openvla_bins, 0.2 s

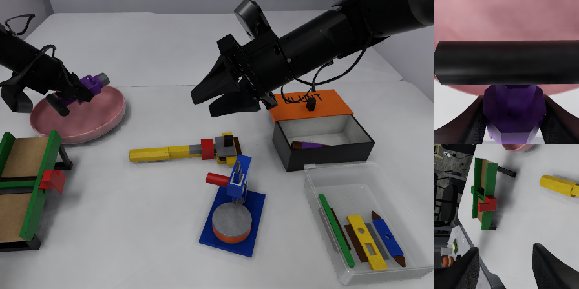R -12 -64 430, -85 41 33, 47 31 83, 44. L -296 -116 643, 42 29 86, -70 -50 51, 42. Camera 427, 0 -74 -67

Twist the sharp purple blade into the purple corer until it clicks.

128 128 128 128 128 128 116 125 128 133 127 125 125 0
